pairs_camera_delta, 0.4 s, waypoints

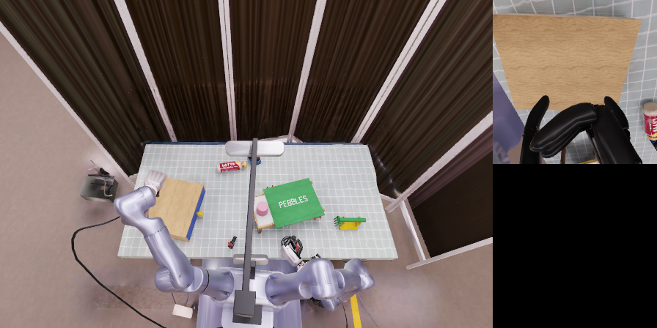R 230 363 1267, 34 -32 88, -93 -28 25, 34, tips -30 93 111, -50 120 135, -43 80 79, -55 82 65, -70 76 55. L -405 115 1236, 18 53 83, 19 -85 50, 70, tips 32 81 127, 50 136 140, 44 69 83, 55 73 67, 70 70 57. Camera 1348, -1 -51 -86

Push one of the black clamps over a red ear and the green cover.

R: position x=+5 y=+1 z=+25 rotation rx=+0.2 ry=+0.3 rz=+0.1 grip=+6 thumb thumb_x=+0 thumb_y=+0 thumb_z=+0 index index_x=+0 index_y=+0 index_z=+0 little little_x=+0 little_y=+0 little_z=+0 | L: position x=+0 y=+0 z=+0 rotation rx=-0.1 ry=+0.0 rz=+0.0 grip=+1 thumb thumb_x=+0 thumb_y=+1 thumb_z=-1 index index_x=+0 index_y=+0 index_z=+0
